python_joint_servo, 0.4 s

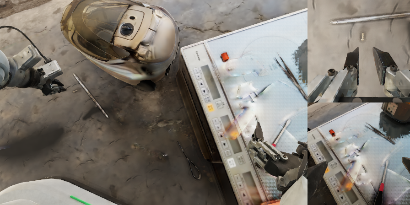R joints -42 -16 -41 141 84 10 33, 352 -320 382, 75 6 -66, 9 -100 0, 101. L joints 1 -25 91 -98 -79 23 -12, 317 306 84, 17 -13 -98, -56 -83 0, 20. Camera 217 -133 864, 20 15 -97, 36 -93 -7
right.servo_j([-0.740, -0.272, -0.710, 2.453, 1.469, 0.168, 0.574])
right.gripper.move(0.101)
left.servo_j([0.023, -0.445, 1.590, -1.706, -1.376, 0.402, -0.218])
left.gripper.move(0.020)

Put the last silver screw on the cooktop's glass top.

left.servo_j([0.028, -0.454, 1.592, -1.685, -1.372, 0.396, -0.207])
